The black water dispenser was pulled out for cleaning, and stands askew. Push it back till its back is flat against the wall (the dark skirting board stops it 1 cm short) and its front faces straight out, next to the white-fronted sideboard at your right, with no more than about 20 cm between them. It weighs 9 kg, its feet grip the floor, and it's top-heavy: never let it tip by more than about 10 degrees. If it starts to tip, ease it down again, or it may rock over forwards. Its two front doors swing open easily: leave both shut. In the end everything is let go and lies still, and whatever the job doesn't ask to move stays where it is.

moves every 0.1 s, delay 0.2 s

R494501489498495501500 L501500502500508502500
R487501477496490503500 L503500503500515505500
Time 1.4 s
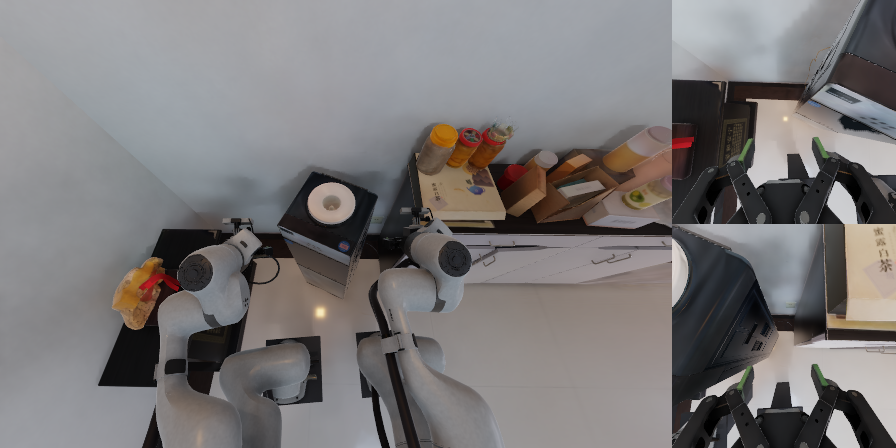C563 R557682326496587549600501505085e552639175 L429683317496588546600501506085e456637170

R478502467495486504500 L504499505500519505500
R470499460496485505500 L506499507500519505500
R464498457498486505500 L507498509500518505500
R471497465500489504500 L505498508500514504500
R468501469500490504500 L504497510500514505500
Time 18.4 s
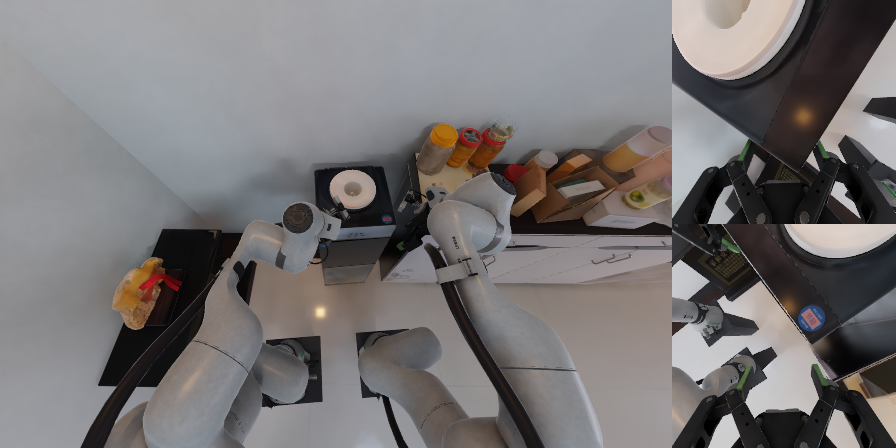C563 R557677326461592502548519586085e571621205 L486687344506591541551533421086e440615207

L527502535502503500500
L524502538502505500500
L522502542502507500500
L520502545502509500500
L519501549503510500500
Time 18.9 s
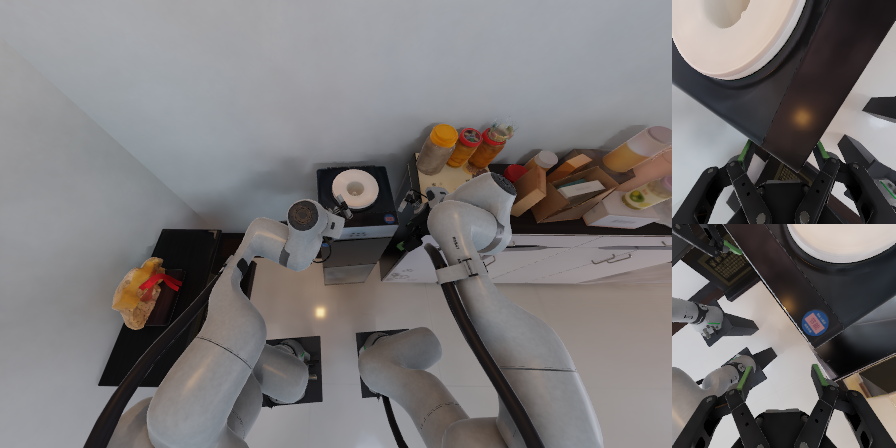C563 R557677326461592502548519586085e571621205 L486687345505591540550532420086e440614209

L520501551503511500500
L521501554503513500500
L522500556503515499500
L523501559503515499500
L523501560504516499500
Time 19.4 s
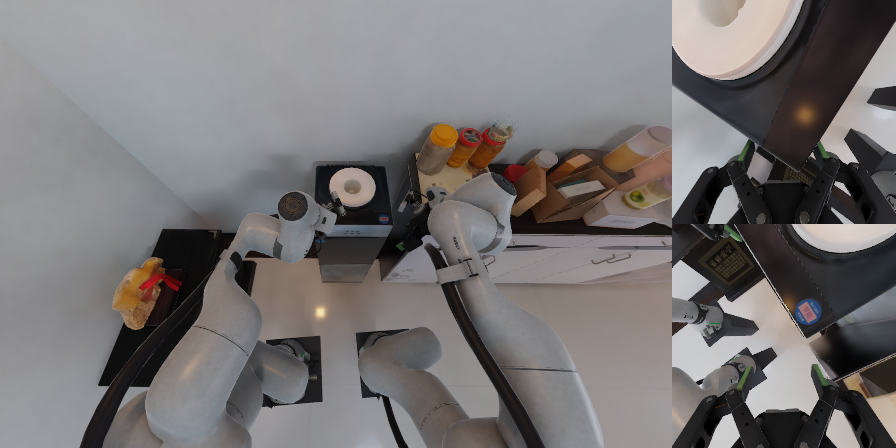C563 R557677326460592502548519586085e571621205 L481687351507592538541532415086e440614213

L523502559504514499500
L524502557504513499500
R493506503500504500500 L526503553504511498500
R500500500500500500500 L500500500500500500500
R500500500500500500500 L500500500
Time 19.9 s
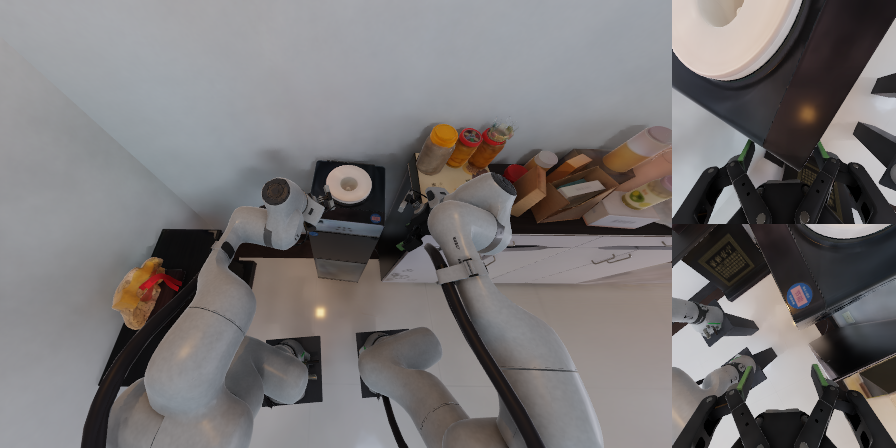C563 R557677326460592502549519585085e572621205 L473688357511593536533531411086e440613218

R501498500 L506499498
R502498500 L509498498
R502498500 L509499498
R502498500 L509499499
R501498500 L509500499
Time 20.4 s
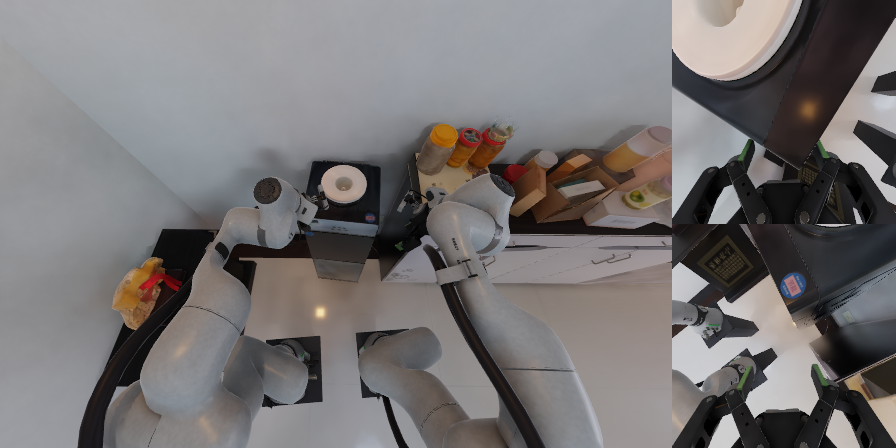C563 R557678326460592503549519585085e572622204 L470688357511593536533531411086e439613218

R501498500 L500505497501498500500
R501498500 L492509495502496498500
R501498500 L491518494502496498500
R501498500 L490526495501497499500
R501499500 L494526499
L498524504
L503513509
L506505514
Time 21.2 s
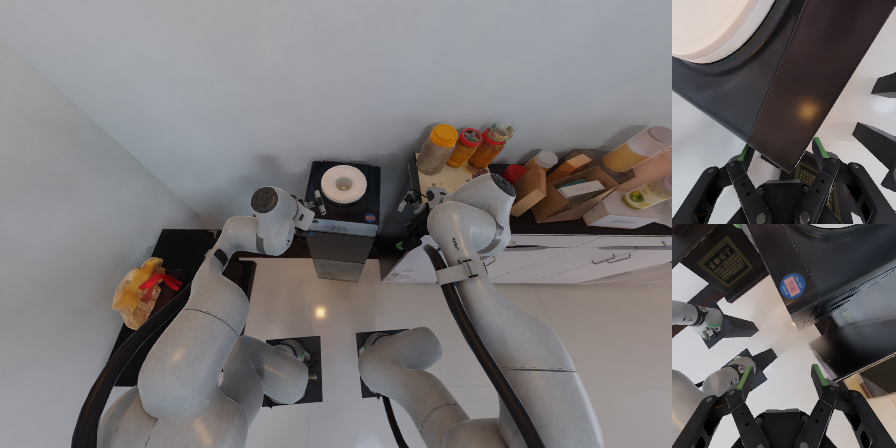C563 R557677326460592503549518585085e572622204 L468695355513592536535530411086e438613216

L508500516502498501500
L510498518
L512496519
L512496519
L512497519501498501500
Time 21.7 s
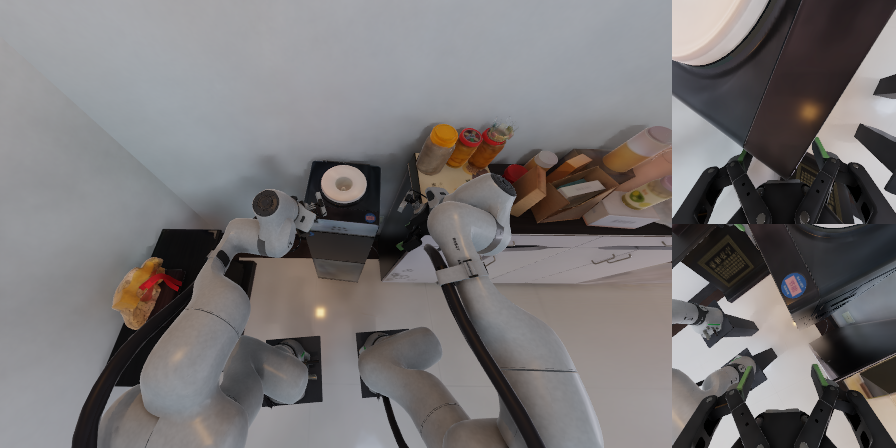C563 R557677326460592503549519585085e572622204 L470694355513591538535532412086e438613216

L512499519
L514500518
L516501519500499501500
L520501518
L523501518500501501500
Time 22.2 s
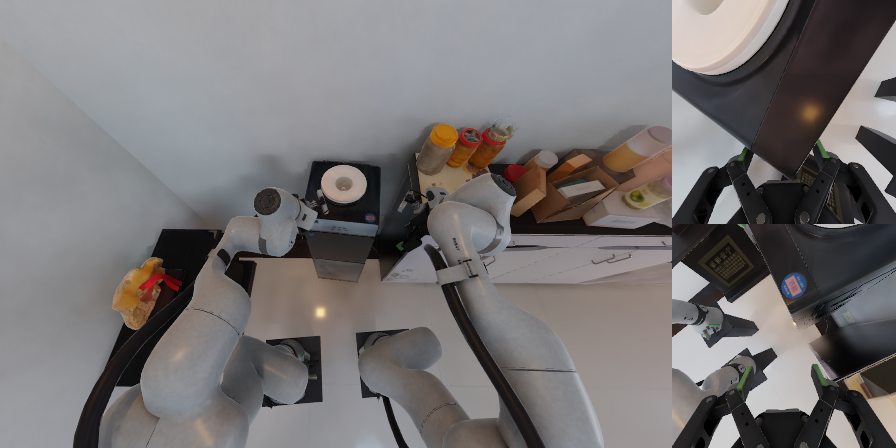C563 R557677326460592503549519585085e572622204 L471692356513591539536533412086e438613217

L527502517
L530502517
L533501517
L536500517
L537500517
L540499517501503502500
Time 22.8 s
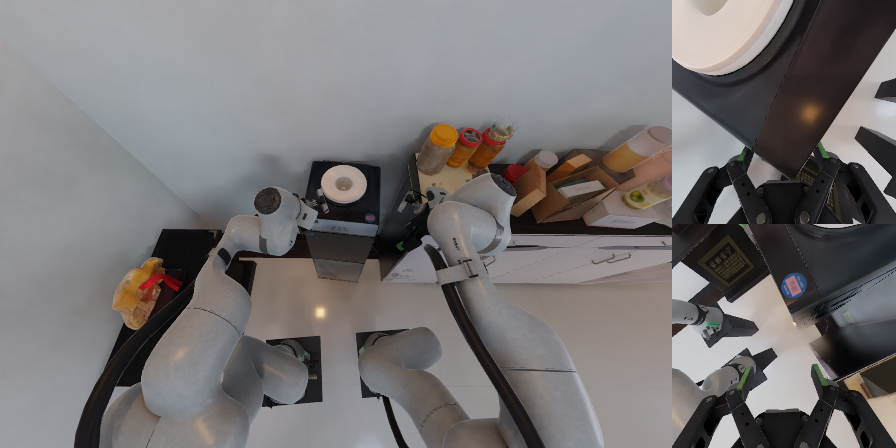C563 R557677326460592503549519585085e572622204 L471692357513591539537532413086e438613217

L542499517502503502500
L542499517502503502500
L539500518502503502500
L536501518501503502500
L533502518501502502500
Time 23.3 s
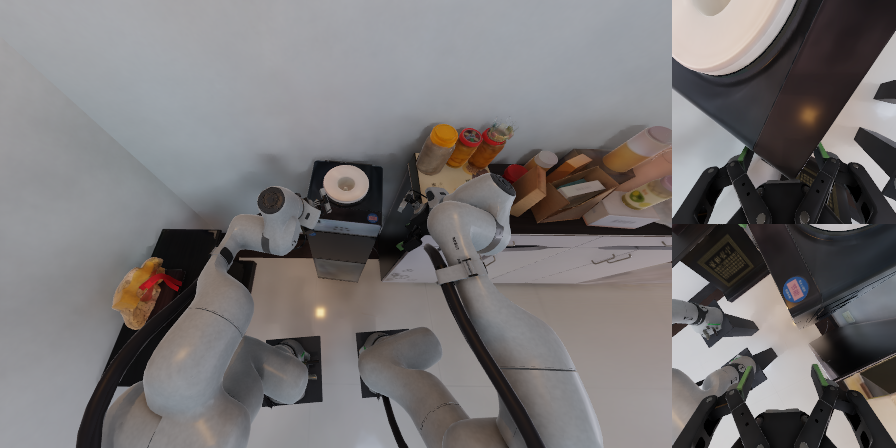C563 R557677326460592502549519585085e571621205 L474691356513591539536533413086e439613217

L531502518501502502500
L531502518501502502500
L531502518501502502500
L531502518501502502500
L531502518501503502500
L533501520502503502500
L535500523502504503500
L534500525502504503500
L532500527502505503500
L531500530502506503500
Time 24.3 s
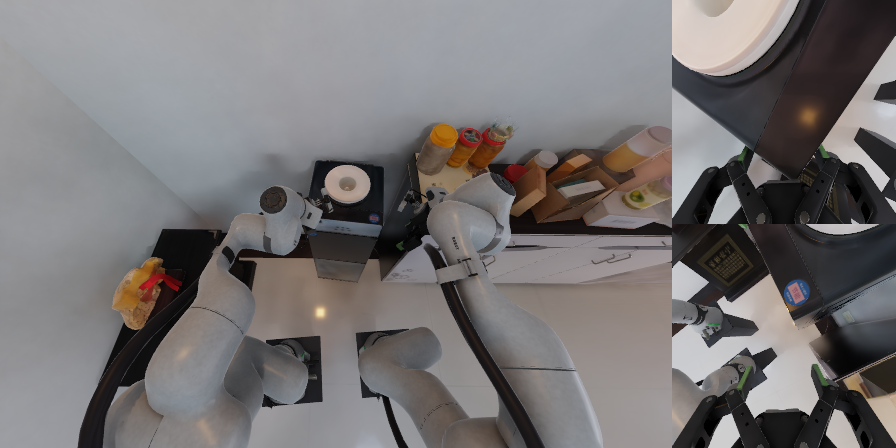C563 R557677326461592502549519585085e571621205 L474691357512591539537533413086e439613217

L529501532502506503500
L528500536502508503500
L527500540503509502500
L527500544503510502500
L528500546503511501500
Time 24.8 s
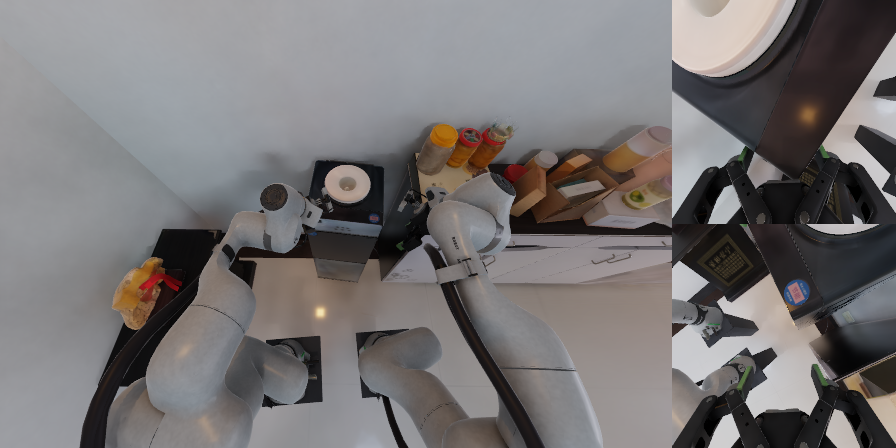C563 R557677326461592502549519585085e571621205 L473691358512592538533532411086e440613219

R493505503500504500500 L531499546503510500500
R486510506500507500500 L534499545503510500500
R475518512500510500500 L536499543503509500500
R500500500500500500500 L500500500500500500500
R500500500500500500500 L500500500
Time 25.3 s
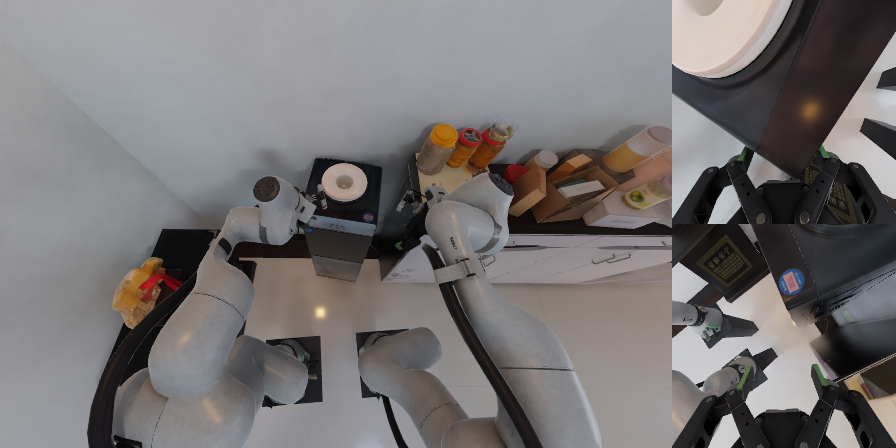C563 R555678327461592504552519584085e571621205 L467692362513592536528532409086e440612223

R505496499 L498501500
R503497501
L500502500
L500503500
L500503500
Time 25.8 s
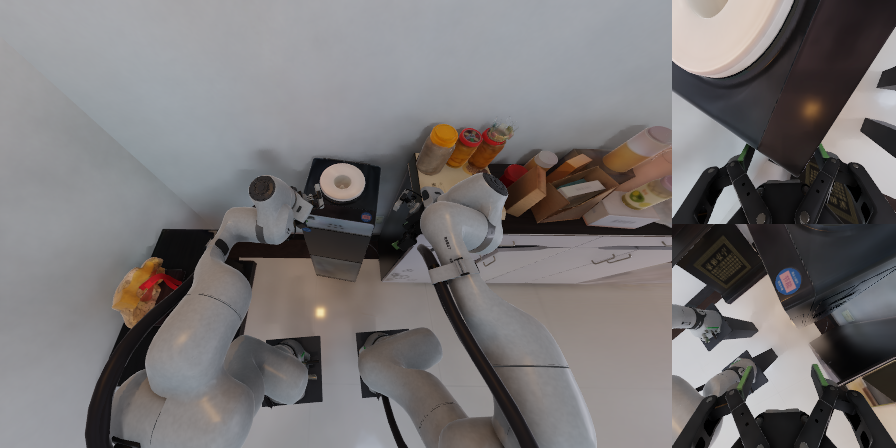C563 R555678327462592503552519584085e570621205 L467691362514592537527532409086e440612222

L500503500
L500502501
hold
hold
hold
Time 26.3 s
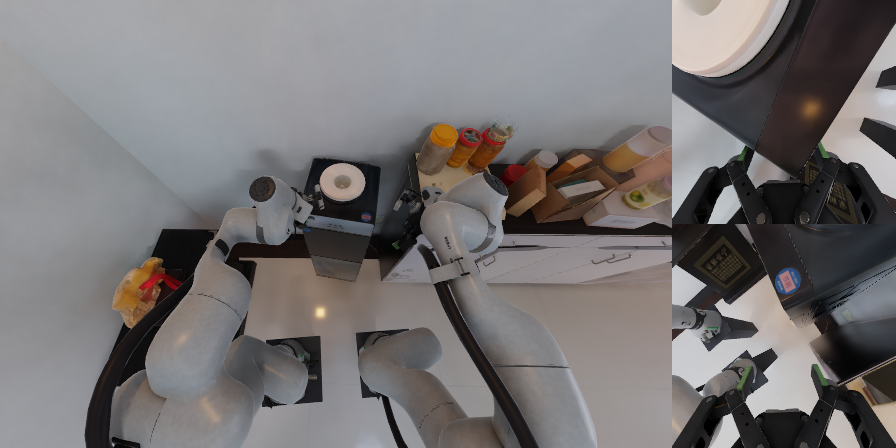C563 R555678327461592503552519584085e570621205 L467692362513592536527531409086e440612222

hold
hold
hold
hold
hold
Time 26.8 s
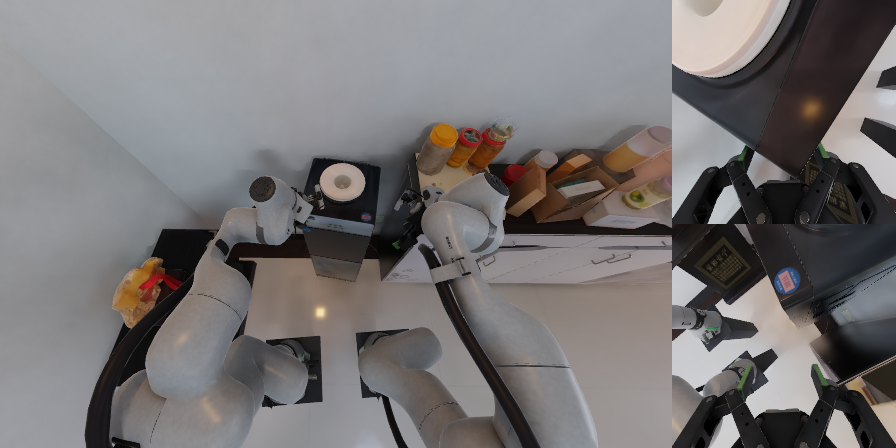C563 R555678327461592503552519584085e570621205 L467691362513592536527532409086e440612222

hold
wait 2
R496506501500502500500 L488500492
R491513502500504500500 L477499482500499499500
R486519504500506500500 L465497473
R487519504501505500500 L469495474
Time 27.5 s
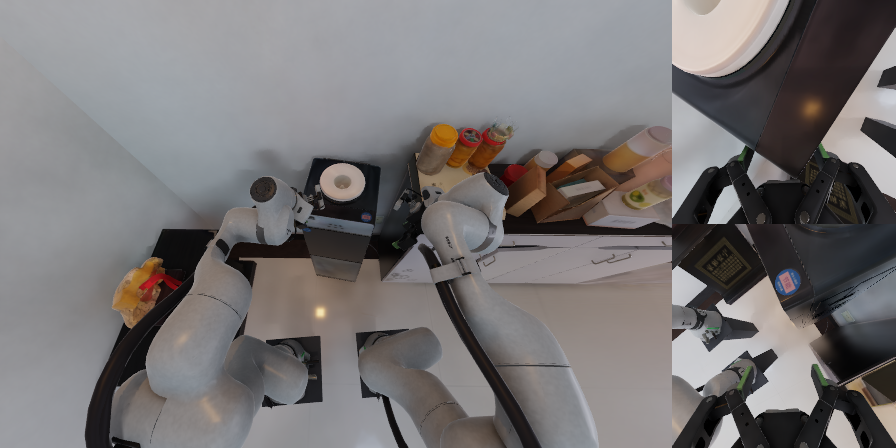C563 R554679327461592503552519583085e571621205 L466692361512592536528532409086e439612221

R479524509501506500500 L469489471500500498500
R473527515501506501500 L470485469
R469528518501507501500 L470483470499501498500
R466527525500508501500 L477486476
R466525532499509501500 L486491482
